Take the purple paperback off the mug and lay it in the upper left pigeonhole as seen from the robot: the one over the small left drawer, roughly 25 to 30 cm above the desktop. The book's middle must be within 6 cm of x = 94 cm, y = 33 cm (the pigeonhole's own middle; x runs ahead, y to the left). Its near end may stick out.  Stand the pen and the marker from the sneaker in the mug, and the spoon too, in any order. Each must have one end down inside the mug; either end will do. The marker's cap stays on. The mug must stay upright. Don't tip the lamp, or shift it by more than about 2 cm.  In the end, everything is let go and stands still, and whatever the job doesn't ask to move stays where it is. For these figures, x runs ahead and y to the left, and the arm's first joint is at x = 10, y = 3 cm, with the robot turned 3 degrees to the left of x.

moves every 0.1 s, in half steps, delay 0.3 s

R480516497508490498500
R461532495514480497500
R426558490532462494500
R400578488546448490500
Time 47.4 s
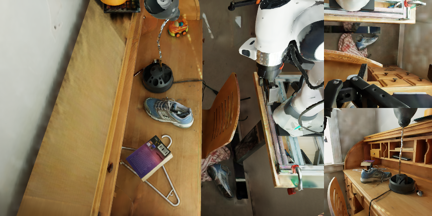C563 R590677347525594477496477403085e691597361

R377588483559442492500
R364594477566442496500
R357596473568446504500
R356596471569452514500
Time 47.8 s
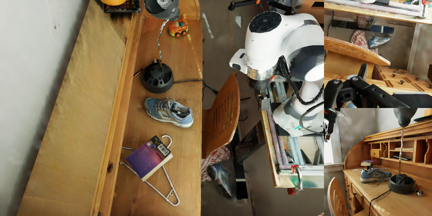C563 R583685346528596496512492401085e680592361

R358594467564454525500
R361590462561454535500
R365586460553454544500
R370584456548452548500
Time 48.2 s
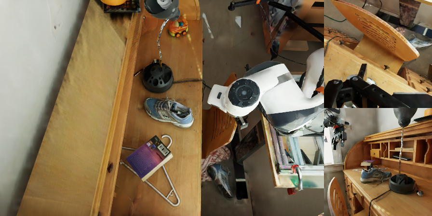C563 R564699344519591537539528412085e654586355

R376578454539450552500
R381576453533448553500
R389570451528444554500
R397566451523442554500
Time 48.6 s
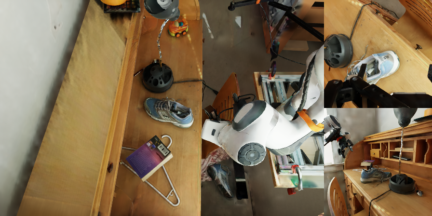C563 R546711340487576564548561438085e635587349

R405560451519440554500
R414552457517438553500
R422542462515436552500
R430536464514434551500
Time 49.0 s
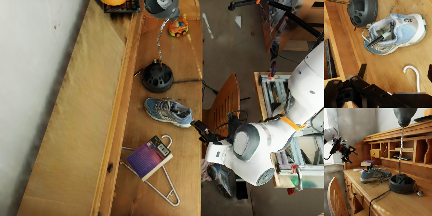C563 R529721334448556565543583464085e619592345

R439530465512430550500
R448526466511428547500
R459520470512432542500
R468514476510434537500
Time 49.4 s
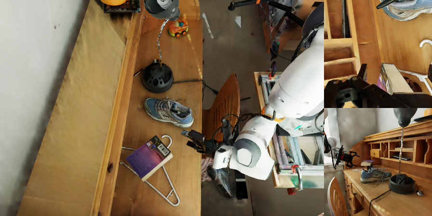C563 R517728329417533545529595485085e607599341

R483506482506456525500
R493500489502474515500
R500492488499488509500
R501486487499494506500
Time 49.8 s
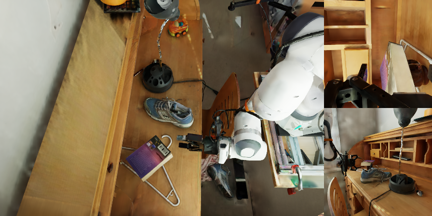C563 R510732326402512514512599499085e597607340

R502486489500496504500
R500488496
R500490500
R501492503
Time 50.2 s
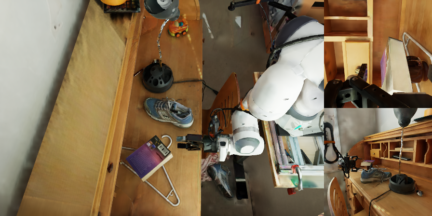C563 R510733325401508507508600500085e594609339

R501494503
R502496501
R503496499
R501496498
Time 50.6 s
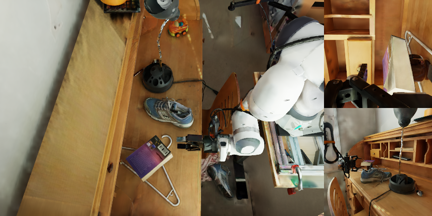C563 R510732324400507506507600500085e594609339

R500496500
hold
hold
hold
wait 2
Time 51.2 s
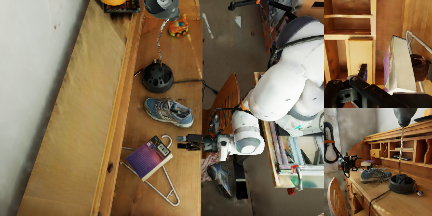C563 R510731324400506506506600500085e595609339

R480506502
R463510503
R433518506
R410528506
R409534507
R416540507e463542487
R431540505e469540481
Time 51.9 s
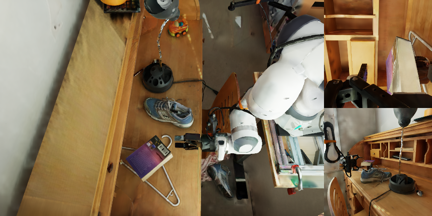C563 R506730325400505506505600500085e594609339

R442538499
R459532491
R473530490
R483528494
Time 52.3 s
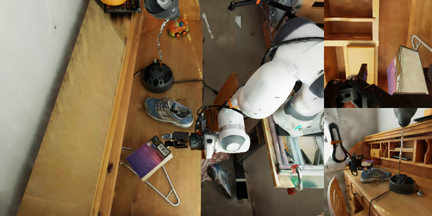C563 R495731327400505506505600500085e592612339

R489528495
R489526495498500496460
R489526495498500496460
R489522495499500497460
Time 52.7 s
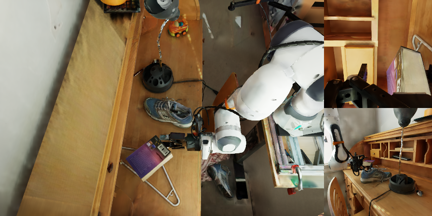C563 R492732326400505506505600500085e591613338

R492516498499500497460
R497510498500500500460
R498502499500500500463
R500498500500500500472
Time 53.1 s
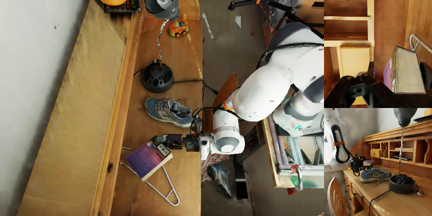C563 R491734326400506506506600500061e589614338

R500492500499500502480
R500490500499500502487
R500490500499500502487
R500490500499500502487
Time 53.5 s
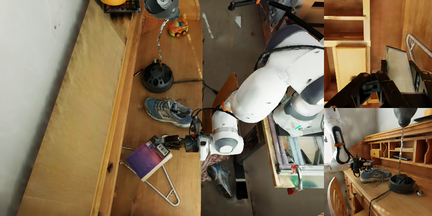C563 R491736326400507506507600500032e589616338

R500490500
R500490500
R502490501
R502492501
R508470498
R515450498501502503490
R536426491502510508490
R558408486503518511490e565444481
R559388473504530512490e579436478
R551372459506538509490
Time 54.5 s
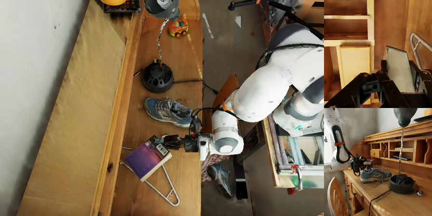C563 R491733325400506506506600499032e590614337

R531358453506542506490
R513348456506544501490
R489352472506540499490
R473364483505536496490
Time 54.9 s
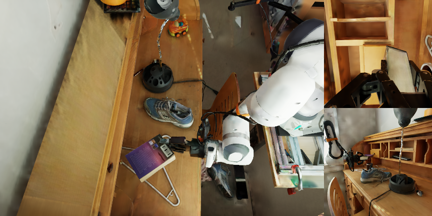C563 R496718320402501520500600498032e599607335

R476414497503524495490
R485460505504516493490
R496498507502510492490
R502518508504508490490
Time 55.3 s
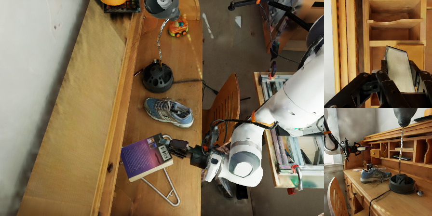C563 R495695314407497537497600499032e610599335

R500518507504506490490
R501516506504506493490
R498512503503504495490
R497510501
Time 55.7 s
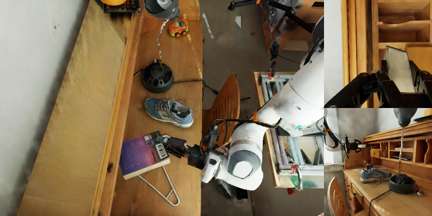C563 R494691314408498540497600499032e612598336

R496508500
R496504500
hold
hold
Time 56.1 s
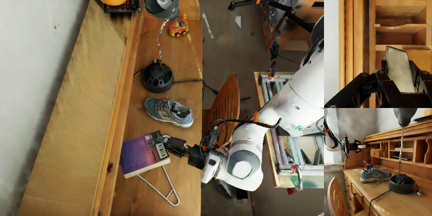C563 R494692315409500541500600500032e611598336

hold
hold
hold
R480498497498504499490
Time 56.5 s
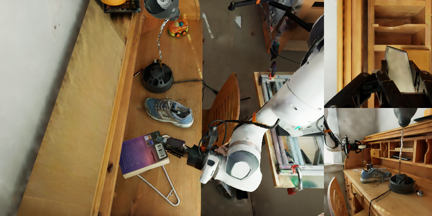C563 R493693315409500542500600500032e610598336

R460498497496510500490
R425500492494518499490
R400504488492522498490
R379510487490524496490
R367516487490522496490
R368518494494516499490
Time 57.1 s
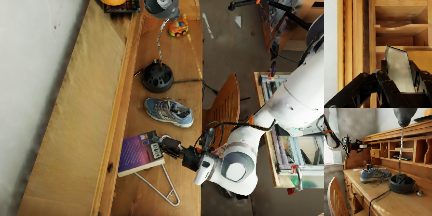C563 R488691314411501546500600498032e608600335

R370520498497510498490
R394526501498506499490
R415530502
R441532497
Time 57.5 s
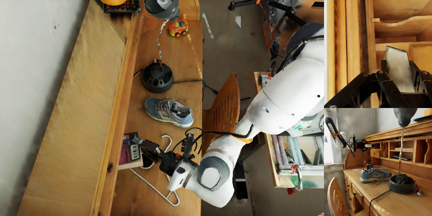C563 R472691313417504555501600494032e598608333

R458534493
R473524490
R482514491
R486504492
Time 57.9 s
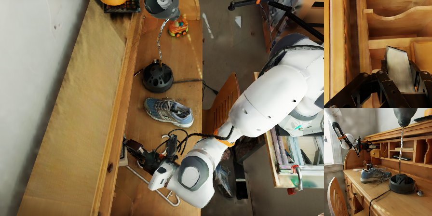C563 R460695315418506558501600492032e591616332

R490498494
R493498493
R494498494
R497498493
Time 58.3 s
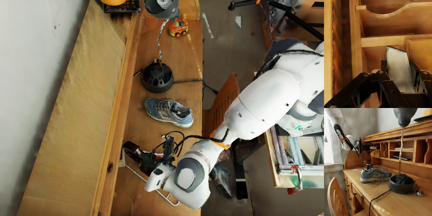C563 R458697315419506558502600492032e589618331

R500498496
hold
hold
hold
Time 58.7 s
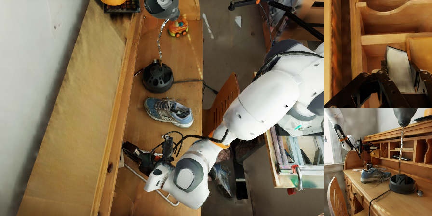C563 R457697314418505557501600493032e589619331

hold
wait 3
R502500501500500500523
R502500501500500500523
R502500501500500500523
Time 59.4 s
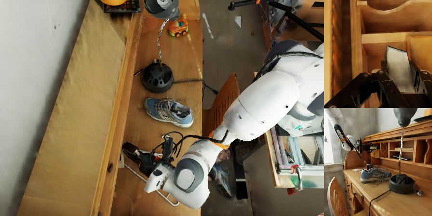C563 R457697314418505557501600494032e589619330

R503502502500500500515
R503504502500500500507
R503504502
R503504502
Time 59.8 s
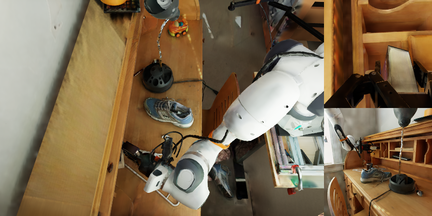C563 R457697313418504556501600494052e589619330

R505504503
R505504503
R503504502
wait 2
R523498486
